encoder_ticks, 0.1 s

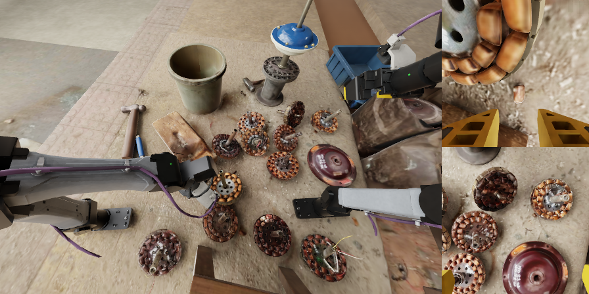R joints -12 78 98 -83 -5 -12, 277 -445 315, 46 -1 -89, 1 -100 1, 93. L joints -75 103 63 -36 -2 59, 101 50 46, 10 -23 -97, -71 66 -23, 26. Camera -33 -5 617, 45 -5 -89, -5 -100 3
1909,2933,3162,1100,1988,1911,93,1194,3215,2764,1640,2023,2718,26

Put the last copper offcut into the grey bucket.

1909,2933,3162,1100,1988,1911,93,1195,3213,2763,1635,2028,2718,26
